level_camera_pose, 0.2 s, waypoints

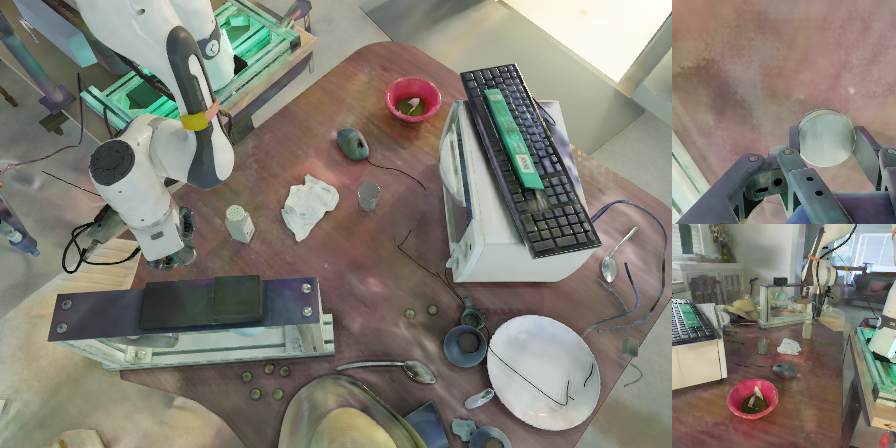R -334 890 383, 0 100 0, 36 0 93, 44. Camera 965, -1 89 45, 100 1 0
R417723346500600500536500593044

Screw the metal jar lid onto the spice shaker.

R422714349500600500535500594004
